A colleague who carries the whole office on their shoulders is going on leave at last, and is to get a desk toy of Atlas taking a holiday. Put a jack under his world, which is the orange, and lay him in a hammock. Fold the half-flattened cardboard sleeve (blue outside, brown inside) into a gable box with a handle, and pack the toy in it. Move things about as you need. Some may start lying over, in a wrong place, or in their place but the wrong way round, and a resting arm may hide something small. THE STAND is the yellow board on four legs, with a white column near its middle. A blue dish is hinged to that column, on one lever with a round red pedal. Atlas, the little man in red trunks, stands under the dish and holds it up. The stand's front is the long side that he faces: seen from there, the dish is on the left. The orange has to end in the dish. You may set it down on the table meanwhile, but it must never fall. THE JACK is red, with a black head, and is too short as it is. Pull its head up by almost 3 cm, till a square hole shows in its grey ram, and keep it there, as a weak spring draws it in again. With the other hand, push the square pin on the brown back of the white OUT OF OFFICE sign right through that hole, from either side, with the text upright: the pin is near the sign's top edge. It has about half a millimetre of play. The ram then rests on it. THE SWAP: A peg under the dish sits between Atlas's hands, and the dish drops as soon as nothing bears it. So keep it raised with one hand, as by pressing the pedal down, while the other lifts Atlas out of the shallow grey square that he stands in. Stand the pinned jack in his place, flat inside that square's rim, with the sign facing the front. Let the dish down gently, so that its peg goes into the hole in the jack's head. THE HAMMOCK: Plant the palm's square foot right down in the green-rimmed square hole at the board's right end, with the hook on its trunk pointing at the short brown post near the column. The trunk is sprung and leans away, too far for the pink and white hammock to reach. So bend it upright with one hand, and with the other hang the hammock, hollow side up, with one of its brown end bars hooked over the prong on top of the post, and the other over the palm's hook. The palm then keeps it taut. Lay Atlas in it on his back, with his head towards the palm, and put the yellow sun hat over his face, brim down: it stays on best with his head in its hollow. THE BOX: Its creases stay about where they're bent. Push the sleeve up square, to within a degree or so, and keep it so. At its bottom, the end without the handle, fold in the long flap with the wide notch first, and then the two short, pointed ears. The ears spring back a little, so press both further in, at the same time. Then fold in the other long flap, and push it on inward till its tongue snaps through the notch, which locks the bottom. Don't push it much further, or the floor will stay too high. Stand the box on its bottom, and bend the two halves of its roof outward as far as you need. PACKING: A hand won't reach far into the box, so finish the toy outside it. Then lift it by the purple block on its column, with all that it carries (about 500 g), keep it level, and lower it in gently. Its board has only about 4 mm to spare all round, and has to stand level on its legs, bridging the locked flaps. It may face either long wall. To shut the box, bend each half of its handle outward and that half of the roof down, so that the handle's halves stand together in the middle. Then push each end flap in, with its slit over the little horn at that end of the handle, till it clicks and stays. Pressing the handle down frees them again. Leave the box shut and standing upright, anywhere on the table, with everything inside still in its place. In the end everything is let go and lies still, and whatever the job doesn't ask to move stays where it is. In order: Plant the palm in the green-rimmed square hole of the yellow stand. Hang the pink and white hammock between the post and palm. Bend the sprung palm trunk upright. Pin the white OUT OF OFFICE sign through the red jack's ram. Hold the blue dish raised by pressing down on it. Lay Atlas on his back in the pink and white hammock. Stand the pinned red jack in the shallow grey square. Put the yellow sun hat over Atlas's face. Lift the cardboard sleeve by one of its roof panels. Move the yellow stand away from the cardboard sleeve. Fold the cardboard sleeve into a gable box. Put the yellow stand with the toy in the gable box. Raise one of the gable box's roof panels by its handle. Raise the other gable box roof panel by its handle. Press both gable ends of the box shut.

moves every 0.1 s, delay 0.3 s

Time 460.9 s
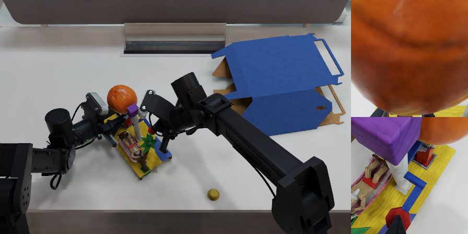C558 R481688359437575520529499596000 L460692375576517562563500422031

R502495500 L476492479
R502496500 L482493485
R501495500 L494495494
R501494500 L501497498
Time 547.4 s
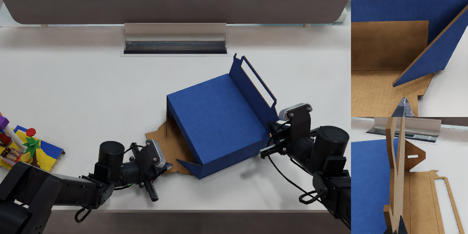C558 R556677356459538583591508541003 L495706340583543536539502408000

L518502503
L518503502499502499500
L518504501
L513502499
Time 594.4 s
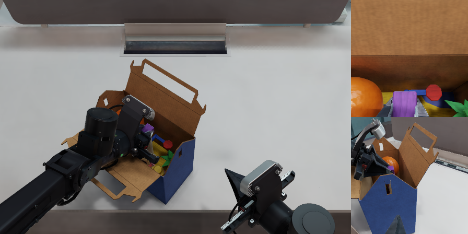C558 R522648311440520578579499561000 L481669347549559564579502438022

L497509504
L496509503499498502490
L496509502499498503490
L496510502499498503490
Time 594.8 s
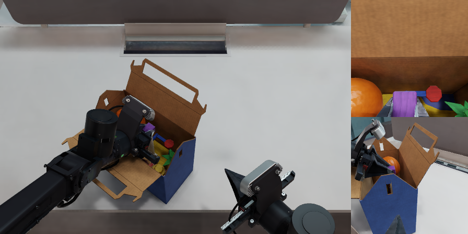C558 R522648311440520578579499561000 L481669347550557565579501438022

L496510502499498503515
L496509502499498503515
L495510502498498503512
L494514499496498504500
L494515499496497504500
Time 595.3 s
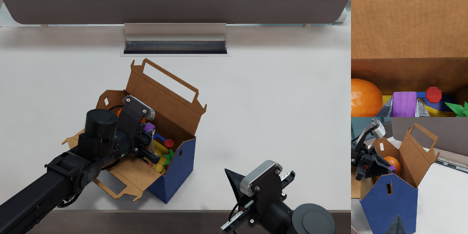C558 R522648311440520578579499561000 L482668348551555566578502438029

L494515498496497504500
L494515499496497504500
L493516499496497504500
L493516499496497504500
L494516498495497504500
L494516498495497505500
L493517498495497505500
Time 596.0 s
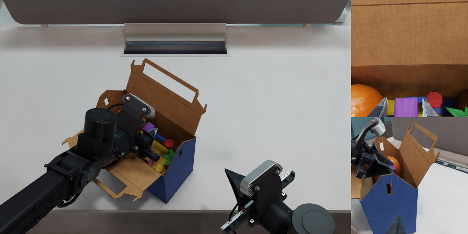C558 R522648311440520578579499561000 L482667349552553567578502438036

L493517498495497505500
L493517498495497505500
L493517498495497505500
L493517498495497505500
L493516499495497504500
L493517499495497505500
L494513499497498504500
L494511499497498503500
L495510499497498503500
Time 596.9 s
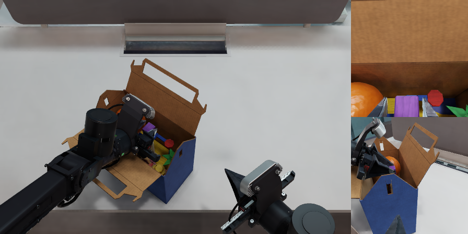C558 R522648311440520578579499561000 L482668348551555567579502438036

L496510499497498503500
L496510499497498503500
L495510499497498503500
L495510499497498503500
L495510499497498503500
L495510499497498503500
L496510499498498503500
L497508499498498502500
L497505500
L498505499
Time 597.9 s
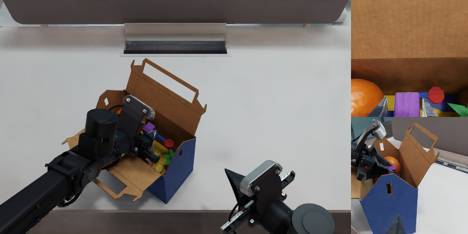C558 R522648311440520578579499561000 L481670348549556566579503439036

L498505499
L498505499
L498505499
L498505499
L498505499
L499505499
L499504499
L499503500
L499503500
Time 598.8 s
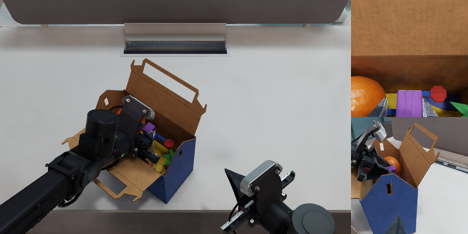C558 R522648311440520578579499561000 L480670348548557566580503440036

L499502500
L499502500
L500502499
hold
L499502500
L499502500
hold
R495495512494497501526 L500499498
R489489525489493502526 L501497496
R488491522489492502517 L500496496
R491493521488491502500 L499487494
R495491525486491502500 L496477494
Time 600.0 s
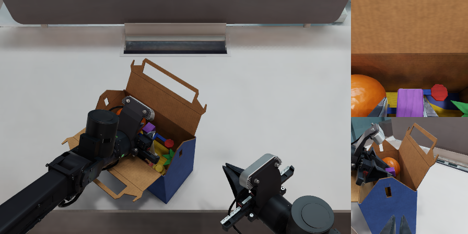C558 R521645317439524575578504563024 L480671348547558566580503440036

R497492520488493502500 L497477495
R496494520487492502500 L496477495
R496493525485490502500 L495476493
R498495521488492502500 L496477494
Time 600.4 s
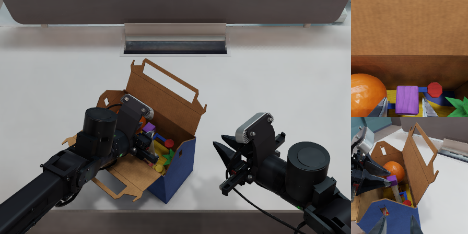C558 R519641326433532567573514567025 L480666346548558566580503440036

R498496518488492501500 L490475500501503498484
R497494522487491502500 L483473505500506498484
R496495521488491502500 L484472506501507497491
R496500522487492501500 L483477507502509497500
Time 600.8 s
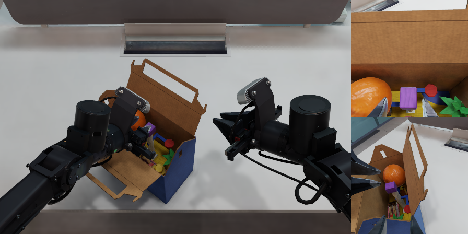C558 R518638336427540555567526569025 L478657345548558566580503440032

R495500524486491502500 L477483510502511497500
R495502522487491502500 L476485511503511497500
R489510516490493502500 L477486511503512496500
R483515514492495501500 L476487512504513496500
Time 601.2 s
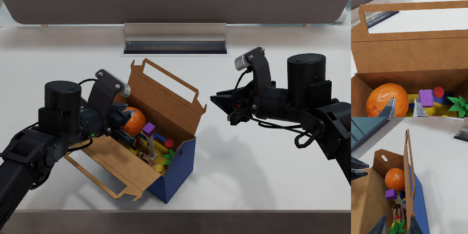C558 R516635350421546541559540570025 L468647349556554563575500433020

R481516513494496501500 L476489512504512496500
R487509505496497501500 L475491511504512496500
R495501498498498501500 L474492512504513495500
R499497496 L474493511504512495500
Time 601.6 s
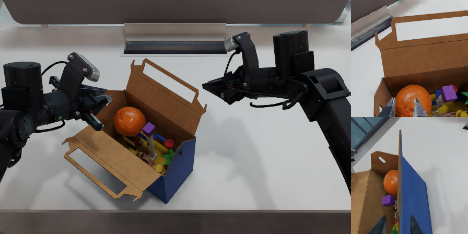C558 R512641358419549532555547569025 L457642355565549558567500425020

R499498496 L476498510504512495500
R499499496 L480500508504511496500
R499498496 L482502507503510496500
R499499496 L486501505502509496500
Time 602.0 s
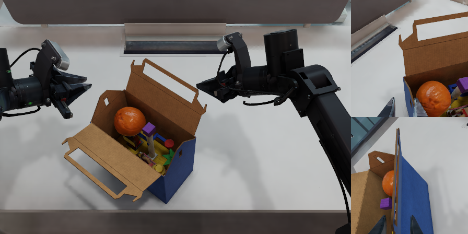C558 R511641359419549531555548569025 L447640361573543553558500419020

R499499496 L492499501502507496500
R499499496 L499502500501505497500
R499499496 L504503501502504497500
R499499496 L504504502501503497500
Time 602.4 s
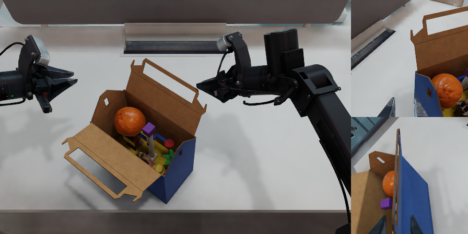C558 R511641359419549531555547569025 L439642365579539547551501414020

R499499496 L504504502501503497500
R499499496 L504504502501503498500
R499499497 L504504501501503498500
R500499498 L504504501501503497500
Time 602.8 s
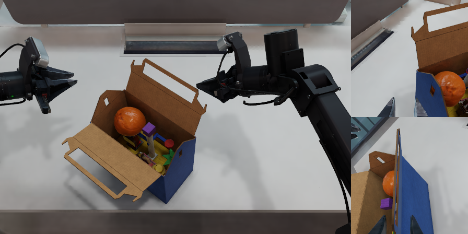C558 R511641359418549530554548569025 L439645366581538545548501413020

L503502500501503497500
L503500499501502498500
L503498498
L503497498
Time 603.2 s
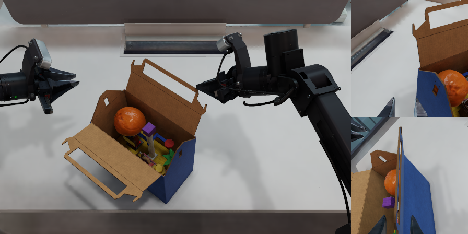C558 R511641358418549529554549569025 L439647367582537544547501412020

L503496498
L502496498
L502497498
L502496497
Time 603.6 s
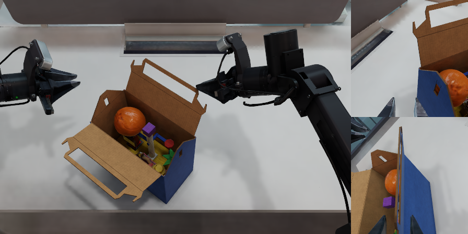C558 R511641358418549529554549569025 L440647367582537544547502412020

L502496498
L502497498
L502497498
L502496498
L502496498
L502497497
R494503501 L502497498
R489506503 L502496498
R485509505 L502496498
R485513508 L502496498
R489513509 L502496498
R493510507 L502496498
R497507505 L502496498
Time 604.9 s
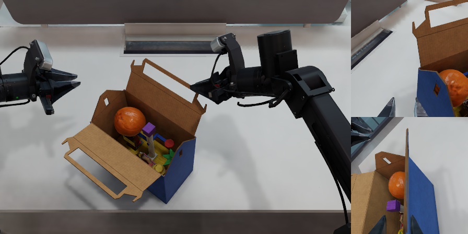C558 R506642358417548528552549570025 L440648367582537544547502412020

R499505504 L502496498
R500506504499500499475 L501497498
R500506504499500499475 L501498499
R500505503499501499489 L500498499
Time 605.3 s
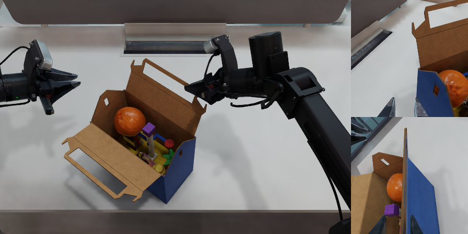C558 R504643359417548529552549570025 L440647367582537544547501412020

R499504501
R499505502
R500505502
R492500492503500497498
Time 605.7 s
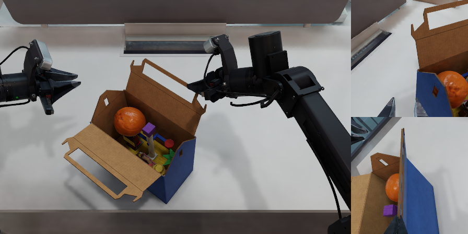C558 R504644359417548529553549569003 L440647367583536543546501411020

R484496482507500494498
R477498474508500493498
R476503473509500492498
R478511476509500492498
R480516477509500492498
R482522480509500492498
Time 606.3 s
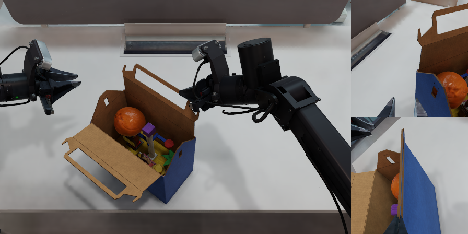C558 R498641351421551534556538573003 L440647367583536543546501411020

R484526483510501491498
R488531488511501491498
R491533492510501491498
R495522497507501494498
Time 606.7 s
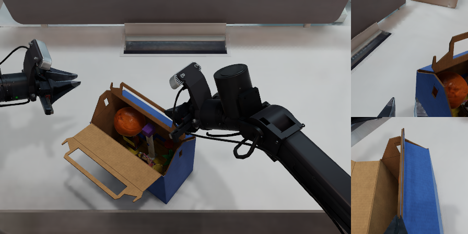C558 R491646342425553539558526577003 L440647367583536543546501411020

R498511501504501497498
R499505501
R499504502
R500503502
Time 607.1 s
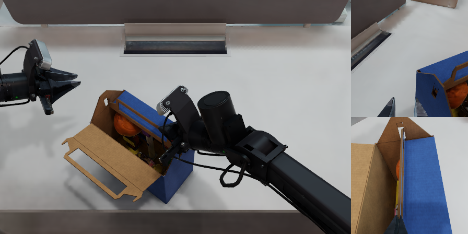C558 R489655339429555545560513579003 L440647367583536543546501411020

R500503502500500499516
R499504502500500499516
R499504501500500499511
R500503502
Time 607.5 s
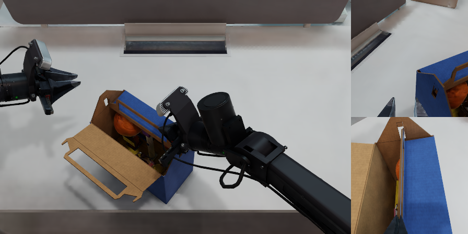C558 R489655339429555545560513579004 L440647367583536543546501411020

R500503502
R499503502
R499503502
R502492500
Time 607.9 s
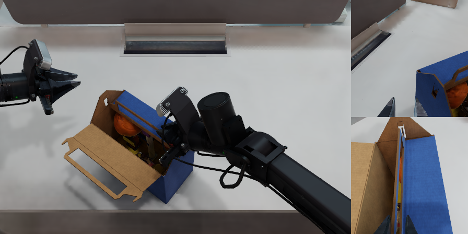C558 R489655339429555544560513579017 L440647367583536543546501411020

R505482498
R507475497
R508473496
R505486498
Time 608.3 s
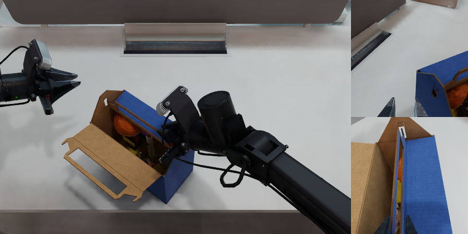C558 R489653338430556544560513579017 L440647367583536543546501411020

R502498500
R501504501
R500503502
R500502502
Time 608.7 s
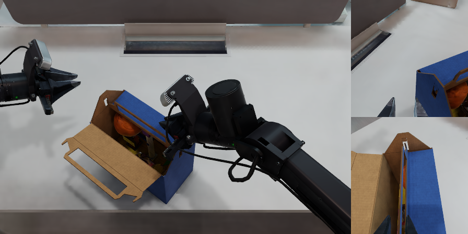C558 R491645337429555544560513579017 L440647367583536543546501411020

R500502502
R500502502
R500502502
R500502502
R500502502
R500502502
R500502502
R500502502
R497496488505500497509
R495490475509500494509
R495486471509499494500
R495489474512499493500
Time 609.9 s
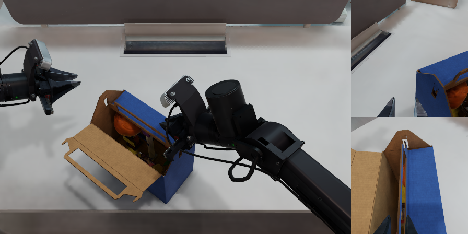C558 R491645336430556545560512579019 L440647367583536543546501411020

R494497473514500490500
R490499473515499489500
R490496476516499490500
R490497479517500490500
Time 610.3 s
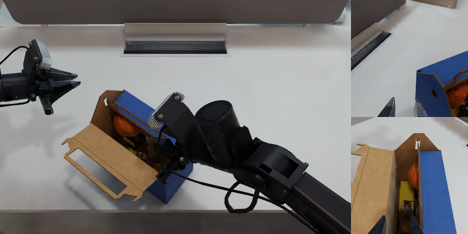C558 R488641324434555552558493581026 L440647367583536543546501411020

R490498479517500489500
R489499480517501489500
R490499481518501490500
R489501482517501490500
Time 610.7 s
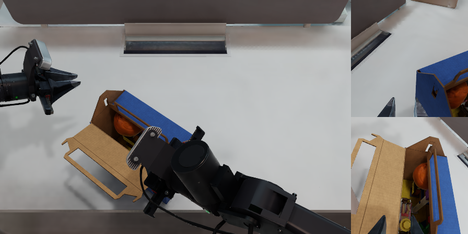C558 R483641315439553560553471580026 L440647367583536543546501411020

R488502483517501489500
R488502483517502489500
R489503483517502489500
R489504484517502489500
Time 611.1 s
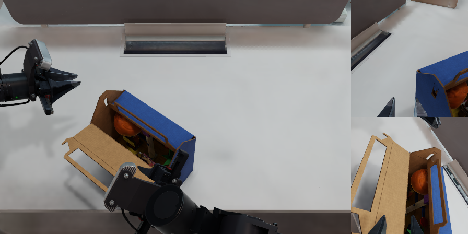C558 R478641305445545571545445570026 L440647367583536543546501411020

R488505485517503490500
R488506485517504490500
R489507485516504489500
R490508487516504489500
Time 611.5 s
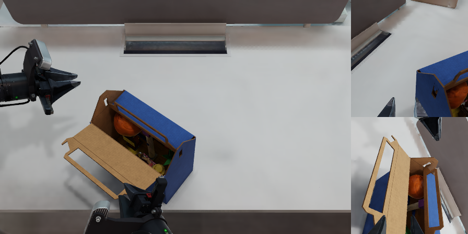C558 R472643297451536580536425556026 L440647367583536543546501411020

R491510489516505489500
R493516496516506489500
R496519501515506490500
R499512503511505493500
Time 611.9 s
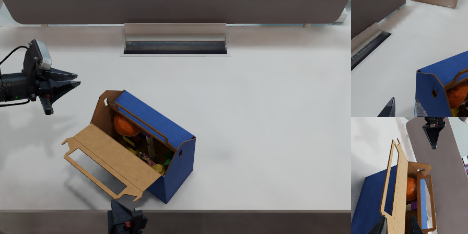C558 R467647291458525587525411538026 L440647367583536543546501411020

R500505507506503497500
R501503510503502500500
R502506511
R501506509
